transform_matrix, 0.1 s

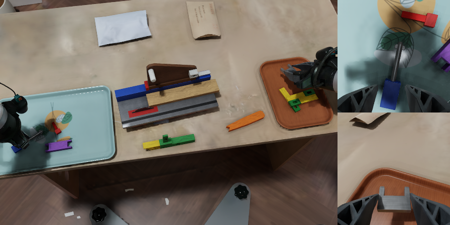R 541 -393 50, 67 40 -63, 43 -90 -11, 36. L 439 403 42, 7 -1 -100, -73 -69 -5, 31. Camera 87 43 824, 43 -6 -90, -14 -99 0
right matrix: 0.610 0.427 0.668 0.541 0.192 -0.897 0.398 -0.393 0.769 -0.115 -0.629 0.050; gripper: 0.036
left matrix: 0.683 -0.727 0.072 0.439 -0.728 -0.685 -0.009 0.403 0.056 -0.046 -0.997 0.042; gripper: 0.031

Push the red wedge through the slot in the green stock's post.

right matrix: 0.770 0.217 0.600 0.542 -0.014 -0.934 0.357 -0.347 0.638 -0.283 -0.716 0.072; gripper: 0.000
left matrix: 0.790 -0.596 0.146 0.437 -0.601 -0.799 -0.010 0.384 0.122 -0.080 -0.989 0.046; gripper: 0.032
